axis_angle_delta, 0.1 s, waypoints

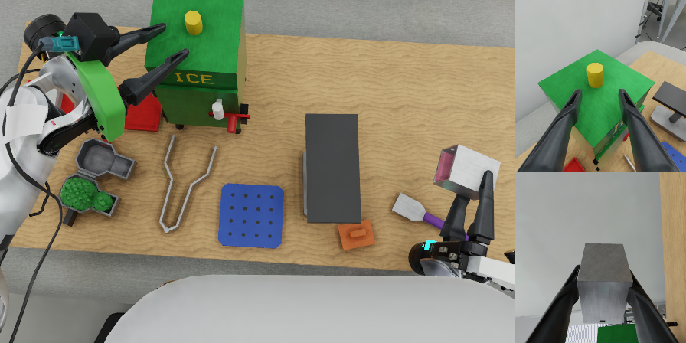R 273 -230 170, 96 -27 2, 8 23 -97, 34. L 390 119 289, 63 -73 -25, -76 -65 -1, 34. Camera 131 24 811, 24 0 -97, 1 -100 0

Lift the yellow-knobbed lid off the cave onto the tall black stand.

right position: 0.0 0.1 0.0; rotation: -0.24 0.91 0.34 0.1; gripper: 0.0
left position: 0.9 -0.1 0.1; rotation: -0.17 0.77 0.61 1.7; gripper: 3.4
